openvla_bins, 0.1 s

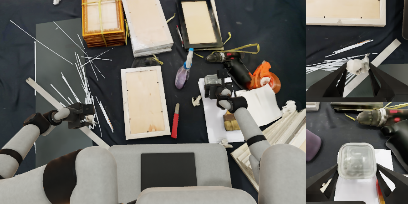R 309 -81 995, -9 -38 92, 99 -10 6, 86. L -287 74 889, 48 21 85, 16 94 -32, 52. Camera 942, 3 -34 -94

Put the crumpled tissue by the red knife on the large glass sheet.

128 128 128 128 128 128 126 104 131 128 129 124 117 133
